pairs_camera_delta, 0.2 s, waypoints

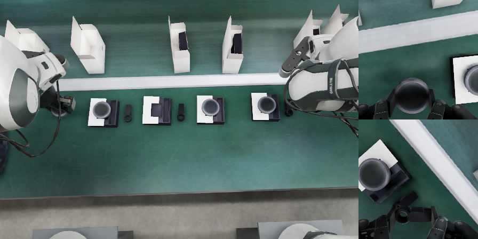R 352 -65 855, -1 29 96, 64 -73 23, 57. L -349 -31 844, 1 28 96, 99 13 -5, 53. Camera 852, 0 -29 -96

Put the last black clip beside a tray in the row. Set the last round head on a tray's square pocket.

R: position x=-93 y=+17 z=-16 rotation rx=-0.5 ry=-5.0 rz=-19.4 grip=-20 | L: position x=+94 y=+1 z=-16 rotation rx=-1.1 ry=-0.6 rz=-0.2 grip=-18
